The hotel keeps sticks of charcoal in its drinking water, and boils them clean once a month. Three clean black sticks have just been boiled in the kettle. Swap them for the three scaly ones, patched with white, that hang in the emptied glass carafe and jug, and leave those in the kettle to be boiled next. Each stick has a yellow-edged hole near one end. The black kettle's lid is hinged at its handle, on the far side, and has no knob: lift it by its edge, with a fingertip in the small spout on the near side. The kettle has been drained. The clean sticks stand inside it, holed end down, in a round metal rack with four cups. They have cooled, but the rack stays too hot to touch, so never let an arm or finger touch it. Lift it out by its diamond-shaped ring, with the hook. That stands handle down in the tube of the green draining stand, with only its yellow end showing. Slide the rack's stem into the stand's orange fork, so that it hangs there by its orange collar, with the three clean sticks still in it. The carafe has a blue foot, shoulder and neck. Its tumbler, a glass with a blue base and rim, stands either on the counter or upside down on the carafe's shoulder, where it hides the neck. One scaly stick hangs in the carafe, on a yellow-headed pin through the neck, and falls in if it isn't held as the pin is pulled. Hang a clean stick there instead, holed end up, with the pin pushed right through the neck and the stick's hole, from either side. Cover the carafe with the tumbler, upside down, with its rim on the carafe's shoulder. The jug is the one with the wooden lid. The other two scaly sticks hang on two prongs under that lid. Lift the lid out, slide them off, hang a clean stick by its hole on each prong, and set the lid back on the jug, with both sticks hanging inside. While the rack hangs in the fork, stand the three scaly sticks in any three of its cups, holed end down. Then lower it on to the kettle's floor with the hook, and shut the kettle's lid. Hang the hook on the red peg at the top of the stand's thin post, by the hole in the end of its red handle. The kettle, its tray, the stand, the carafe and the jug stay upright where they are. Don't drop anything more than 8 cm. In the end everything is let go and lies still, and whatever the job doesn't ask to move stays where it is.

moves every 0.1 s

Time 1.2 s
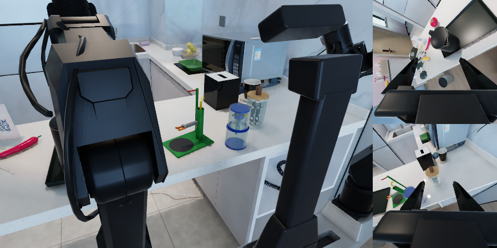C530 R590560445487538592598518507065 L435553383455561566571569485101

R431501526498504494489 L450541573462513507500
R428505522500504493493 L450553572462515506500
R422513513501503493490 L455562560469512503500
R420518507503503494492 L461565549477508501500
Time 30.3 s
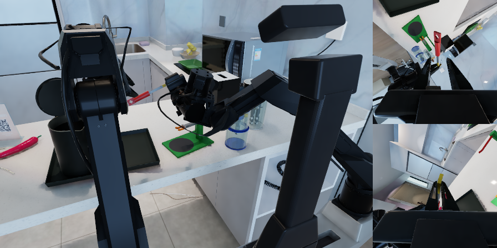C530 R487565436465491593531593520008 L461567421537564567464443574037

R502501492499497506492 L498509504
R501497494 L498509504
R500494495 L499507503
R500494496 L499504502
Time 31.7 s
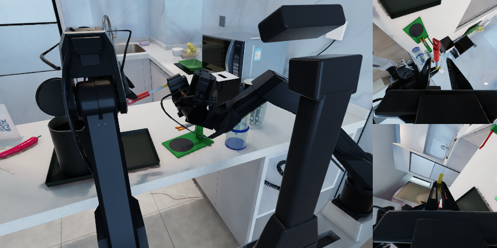C530 R487565435463491593527594520009 L461569422536566566463445575037

L503510505497497501500
L507515507496497500500
L510516510496497500500
L508513507497499500494
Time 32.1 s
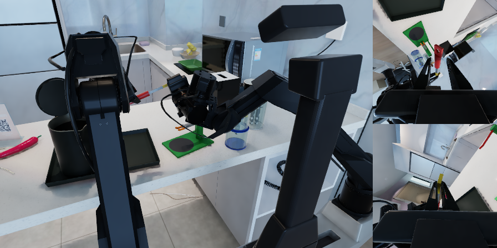C530 R487565435463491593527594520009 L462574425532569565460448575036

L507508505499501500494
L503503502
L502501500
L501500500500500499469
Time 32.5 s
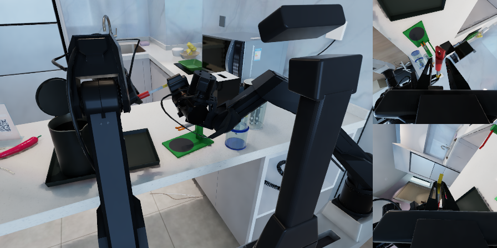C530 R487565435463490593527594520009 L463576426533569565460448576024

L501500500500500499469
L501500500500500500484
L501500500500500500486
L501500500500500500486
L501500500500500500486
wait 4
R500499500500500500522
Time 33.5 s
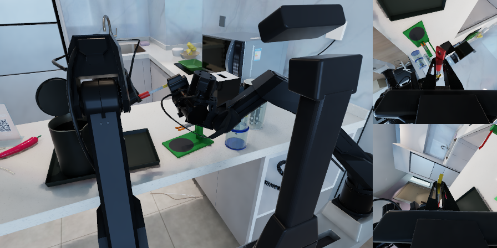C530 R487565435464491593527594520011 L463576426533569564460448576016

R500500500500500500522
R499500500500500499516
hold
hold
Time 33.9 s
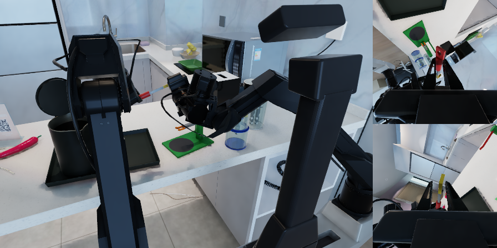C530 R487564435464490593527594520029 L464576426533569564460449576016

R500502500
hold
R504502491
R508503481
R509503475
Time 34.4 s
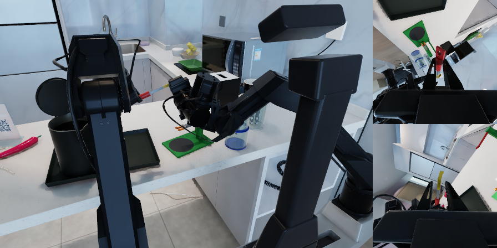C530 R489565430463491593528594520029 L464576426533569564460449576016

R508502476
R506501485
R505500490
R503500496
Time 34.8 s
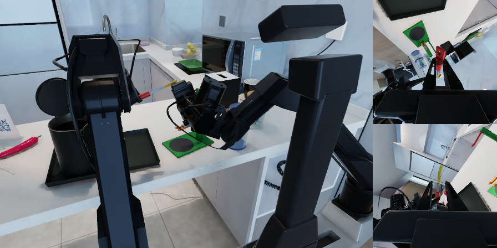C530 R490566424463491592527594521029 L464576426533569564460449576016

R502500499
hold
hold
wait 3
R506494517504499490508 L486492500508506509490
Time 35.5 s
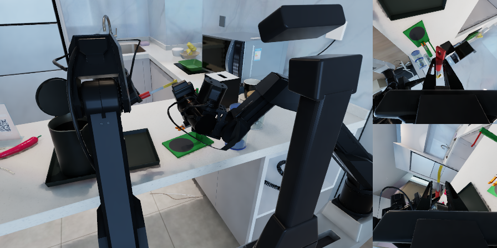C530 R491566424462491592530593522031 L463576426532569565463446576016

R511489532509497479508 L472485501516511517490
R523487547511495472515 L457479499521512525490
R531490550511494468511 L451473495524514531490
R539499545509493467516 L450468490525514535490
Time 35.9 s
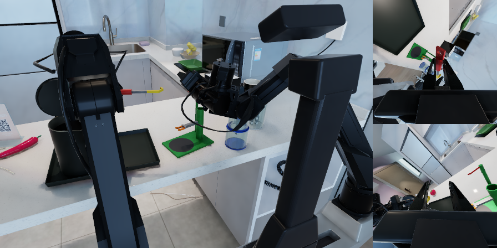C530 R498562440450495586561569540049 L446570427523559577506420559016

R543505539508492468511 L450468487523512537490
R550513531506491467516 L452468483520510539490
R554518526504491468511 L453467481519510541490
R559522516502489471516 L455466478517509543490
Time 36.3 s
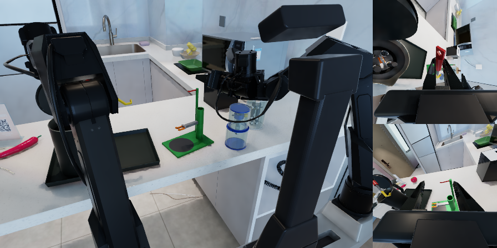C530 R517568450438513577577532556069 L427560422508545589562428531016

R562527509500489472512 L455467475515507544490
R566533498498488473517 L458467471513506546490
R567534490496487476511 L460467469511504547490
R558530487496490482512 L469481471507502541490
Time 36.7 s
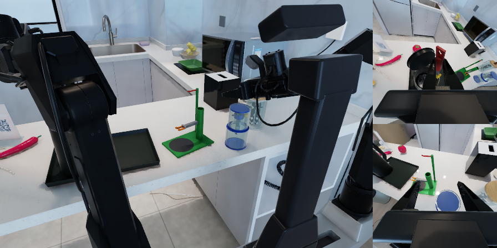C530 R540580448433538564571505571089 L410550413492530595597479514016

R548525486496492486507 L476496474505501535490
R530517488496494491506 L490517484503501517490
R520512492497498495500 L499530493501500503490
R509505497 L504537498
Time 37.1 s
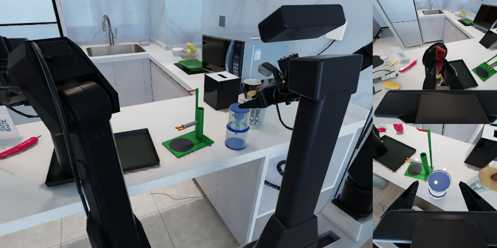C530 R551586444434548557566500575096 L404558408487525596599501513016

R504503499 L503538499
L502534500
L502530500
L502523502
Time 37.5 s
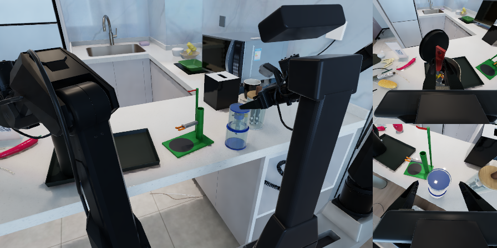C530 R552587444434549557566500575096 L405568407487524596599502513016

L501517502
L501510503
L501506502
L501505502
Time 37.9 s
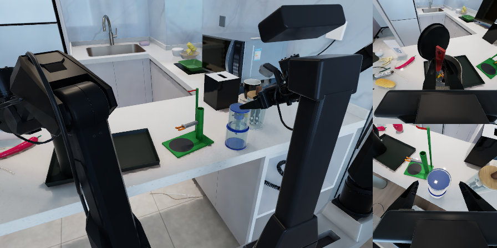C530 R552587444434549557566500575096 L405570407487524596599502513016

L501504502
L501504502
L501504502
L501503502
L500502501
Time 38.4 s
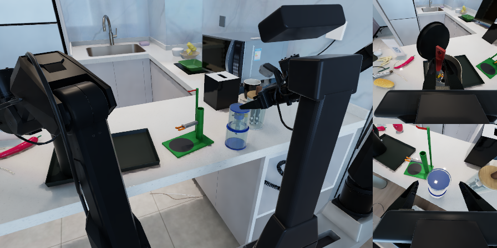C530 R552587444434549557566500575096 L405571407487525596599501513016

hold
hold
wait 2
L500504501
L500508502
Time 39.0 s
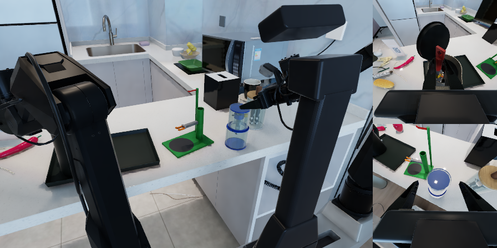C530 R552587444434549557566500575096 L405572407488524596599501512016

L501513502
L501514501499499500490
L502509503
L504502505
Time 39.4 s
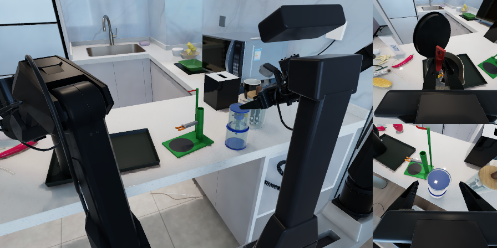C530 R552587444434549557566500575096 L406576408487525596599501513016

L505498506
L505498506
L505497506
L505495506
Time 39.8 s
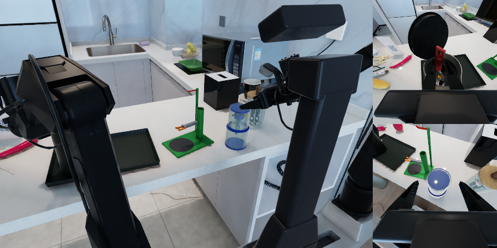C530 R552587444434549557566500575096 L408576411487526596599501513016

L505494506
L505494505
L503491502
L501488500
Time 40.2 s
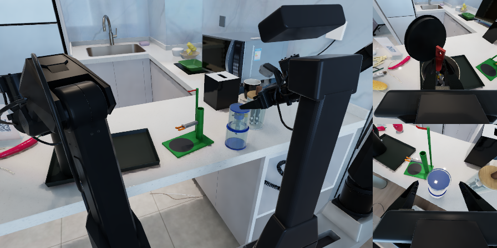C530 R552587444434549557566500575096 L409575413488526596599500513016

L500486498
L500485498
L500479497
L501473496502500502490
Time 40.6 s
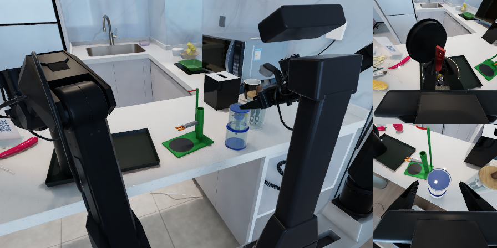C530 R552587444434549557566500575096 L408573413488528595599499513016

L501462495503500503490
L501453494503500503490
L501444495504499505490
L502441495504499505490
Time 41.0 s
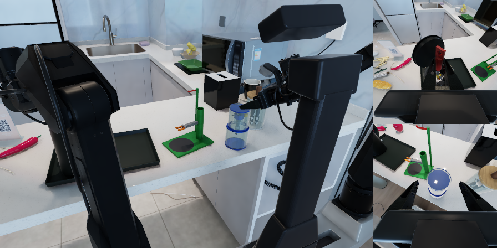C530 R552587444434549557566500575096 L408562413488529595599497513016

L502443496504500505490
L501445496504500505490
L501446495503500504490
L501448496503500504490
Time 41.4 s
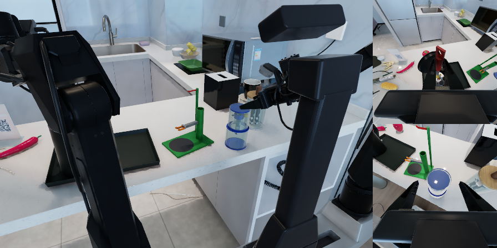C530 R552587444434549557566500575096 L409545412488528595599498513016

L500456497503500504490
L498467498502500502490
L497479499
L497485499
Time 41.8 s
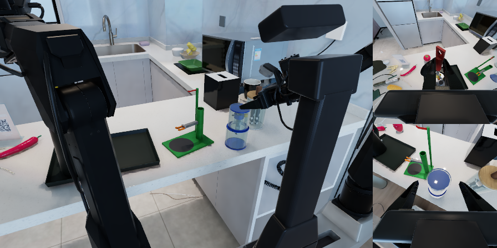C530 R552587444434549557566500575096 L409535412488527596599500513016

L498491498
L499493498
L499494498
L499494497
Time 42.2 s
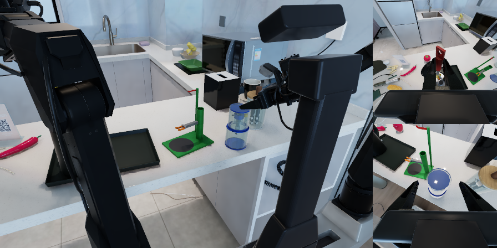C530 R552587444434549557566500575096 L409534412488527596599499513016

L500494497
L500494497
L500494498
L500495498
L500497499
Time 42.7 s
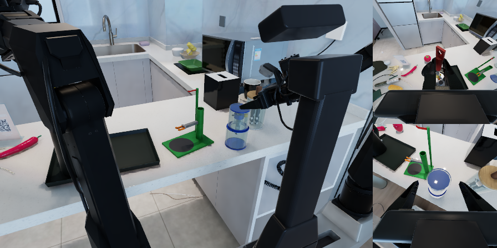C530 R552587444434549557566500575096 L408534412487526596599500513016

hold
hold
L512498502
L524497505501501501490
L539496507501504501490
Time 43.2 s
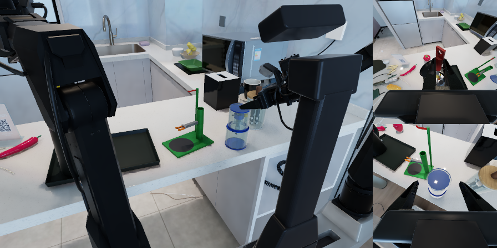C530 R552587444434549557566500575096 L412536413487527595599499513016

L547491506502505502490
L549490506502505502490
L550493506501505500490
L553498507501505500490
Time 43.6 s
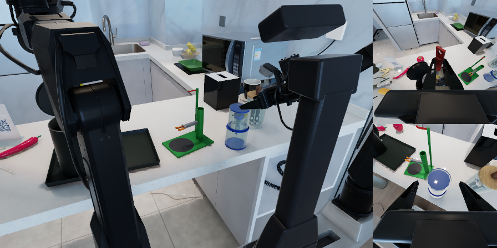C530 R552587444434549557566500575096 L427535417491526596600501509016

L556501508501506500490
L560511510501508500490
L561521513501509500490
L556530512500509500490
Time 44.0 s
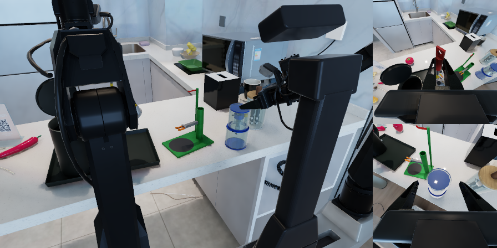C530 R552587444434549557566500575096 L447542423500527596600500500016

L547530511501508500490
L540528509502506500490
L539530509500506500490
L541530510500507500490
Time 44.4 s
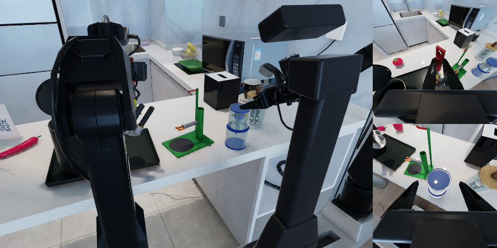C530 R552587444434549557566500575096 L461553427506525597600501493016

L541532513500507500490
L542539516499506499490
L542544519498506499490
L532536516497504500490
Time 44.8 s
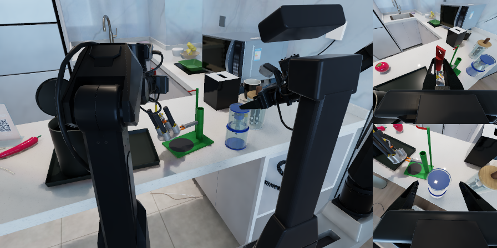C530 R552587444434549557566500575096 L476564433514523596599501486016

L522528513496502500490
L516518510
L514518507497501499490
L510518504496501500490
